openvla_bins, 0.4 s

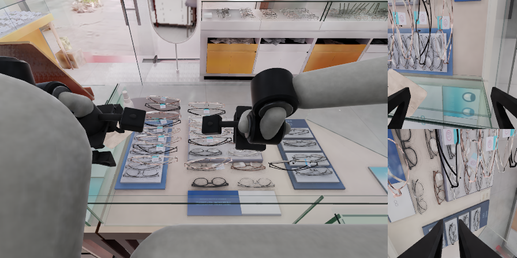R 132 21 517, 5 28 96, 8 -96 27, 16. L -186 41 456, 18 56 81, 0 82 -57, 89. Base. Camera 668, -1 -70 -71

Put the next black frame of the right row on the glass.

90 120 147 131 124 123 50 128 128 128 128 128 128 252 128 128 128
